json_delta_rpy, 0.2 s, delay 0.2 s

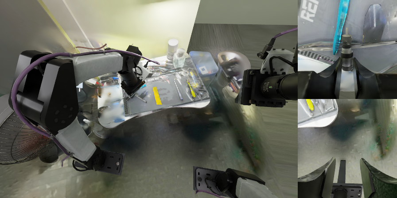R 268 -269 183, 48 1 -88, 4 -100 1, 45. L 324 175 22, 8 -6 -100, -63 -78 0, 20. Camera 54 -2 564, 42 13 -90, 15 -99 -8

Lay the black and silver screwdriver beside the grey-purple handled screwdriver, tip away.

{"left": {"position": {"x": 4.4, "y": -36.7, "z": 7.6}, "rotation": {"roll": -1.7, "pitch": 1.9, "yaw": 10.5}, "grip": 0.00}}
